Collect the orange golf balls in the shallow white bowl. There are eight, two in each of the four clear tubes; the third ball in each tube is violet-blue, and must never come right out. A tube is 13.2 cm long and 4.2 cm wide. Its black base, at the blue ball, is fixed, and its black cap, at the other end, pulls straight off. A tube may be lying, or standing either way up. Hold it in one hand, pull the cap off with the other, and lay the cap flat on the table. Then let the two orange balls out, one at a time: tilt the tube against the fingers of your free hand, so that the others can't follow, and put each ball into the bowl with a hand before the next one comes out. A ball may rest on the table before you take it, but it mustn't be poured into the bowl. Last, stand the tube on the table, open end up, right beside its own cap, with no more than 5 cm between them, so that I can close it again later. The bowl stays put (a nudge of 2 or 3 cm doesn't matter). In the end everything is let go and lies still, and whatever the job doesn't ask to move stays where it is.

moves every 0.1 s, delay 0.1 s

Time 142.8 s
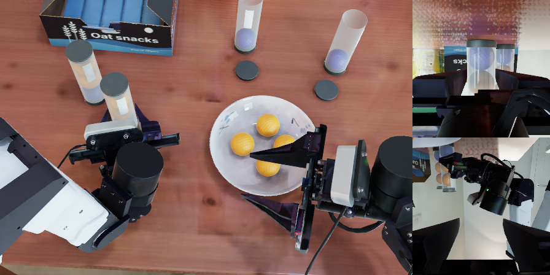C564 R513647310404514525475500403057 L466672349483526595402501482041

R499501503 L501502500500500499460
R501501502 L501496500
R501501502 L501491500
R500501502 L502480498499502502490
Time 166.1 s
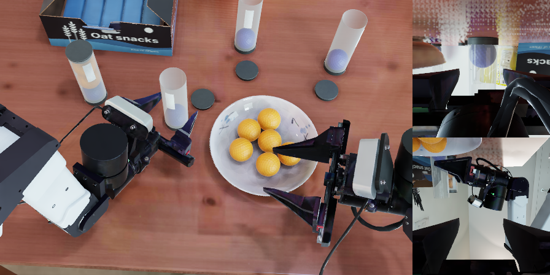C564 R521647310405516527473500404058 L490671351555522581417501556065

R498495493
R499498497
hold
hold
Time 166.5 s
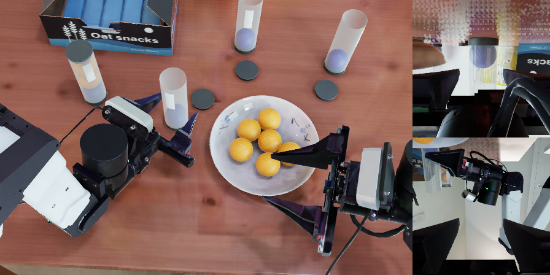C564 R520646308405515526474501403058 L490671351555522581417501556065

L498497496
L495495492
L489487483500500500505
L484481476500500500505
L470482475500491500500
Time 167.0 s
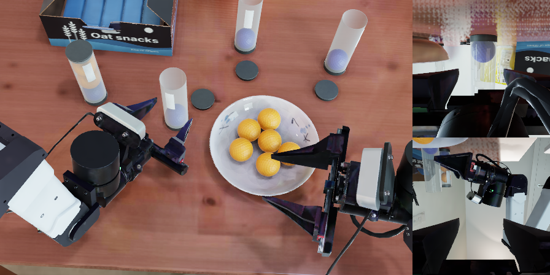C564 R520646308405515526474501403058 L487669346555523580417501556068

L457487478499483500500
L442496491498472500500
L433503502498465499500
L436508513497465500500
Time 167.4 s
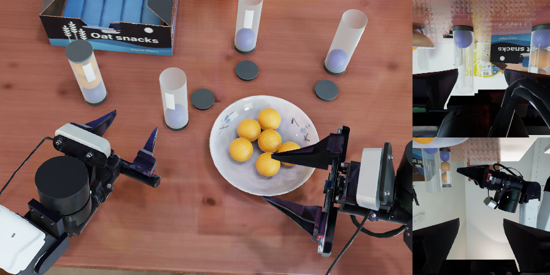C564 R520646308405515526474501404058 L467666340530525592405501530070

L446507519499468499500
L466508521499479499500
L479507519499488499500
L490503515500495499500
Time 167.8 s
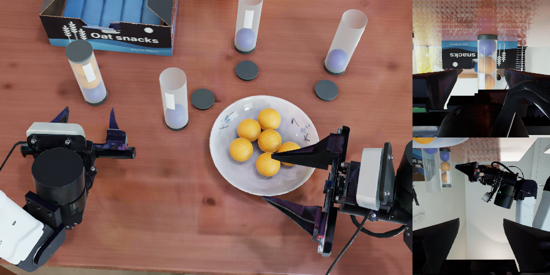C564 R520646308405515526474501404058 L454668347503526597400501503070

L494504511
L498502505
L499500502
hold
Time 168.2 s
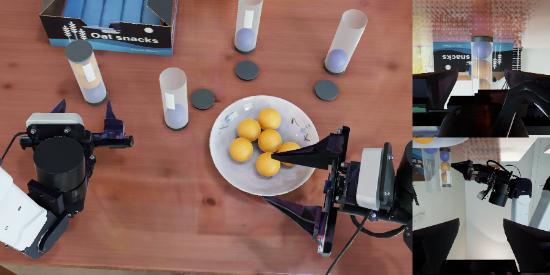C564 R520646308405515526474501404058 L452669351501526597400501500070

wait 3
L499501508
L498503516
L499506523
L499508526
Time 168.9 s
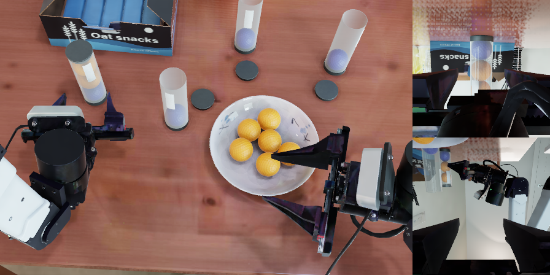C564 R520646308405515526474501404058 L452670355500525597400502500070

R496501501 L499508523
R492502502 L499507519
R485502504 L500505512499500501460
R480502506 L500504506499500501460
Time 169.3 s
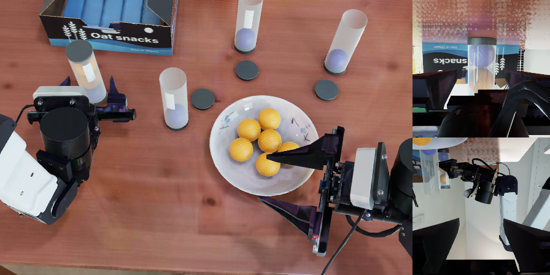C564 R518647309404515525474500403058 L452672364500525597400502500063

R484501505 L500504502499500501460
R490500505 L499503500499500501460
R495500503 L499503499499500501460
R498500501 L499503499499500501460
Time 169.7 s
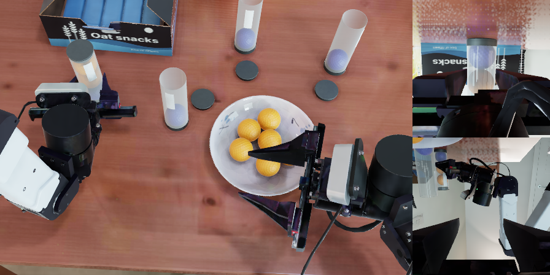C564 R512647310405515526474500403058 L452672365500525597400502500041

L499498499
L499494499
L500483498499501501490
L502471497500501502490
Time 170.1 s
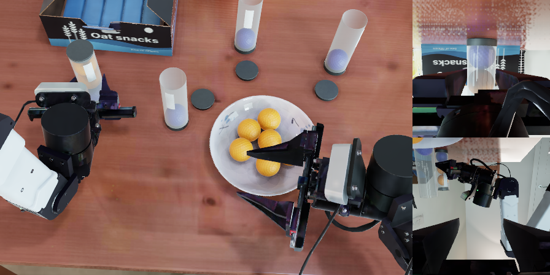C564 R512648310405515526474500404058 L452671364500527596400501500041

L514463487500506510490
L524464475498511518490
L532473465496517527490
L534481461496520533490
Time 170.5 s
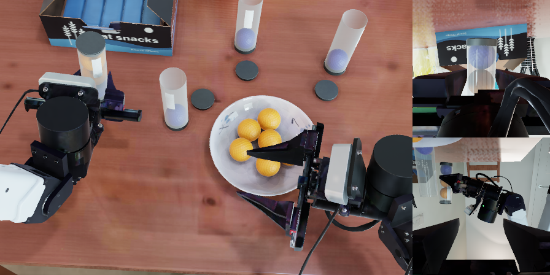C564 R512647310405515526474501404058 L460658355508530595403482514041

L537491458495522536490
L537495457495522537490
L536501457496521537490
L535504458496520536490
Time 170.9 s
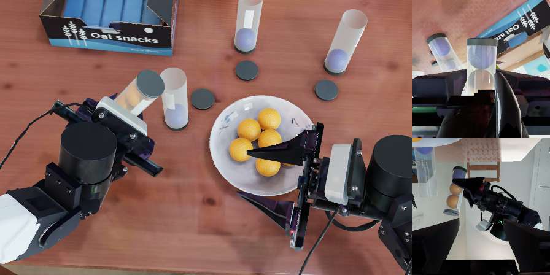C564 R512647310405515526474501404058 L473657340520541589425448541041

L531507463497518531490
L526507468498516527490
L521507475500511519490
L519507480500507513490
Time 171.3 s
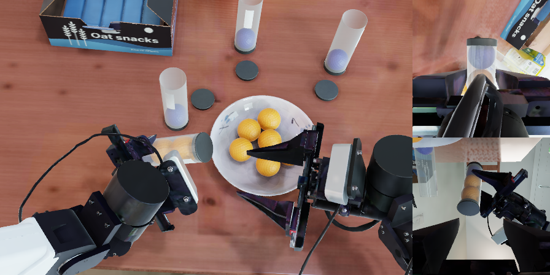C564 R512647310405515526474501404058 L484662324523554581464427558041

L513503487501502506490
L508499493
L503495499503498499490
L502493502503498498490
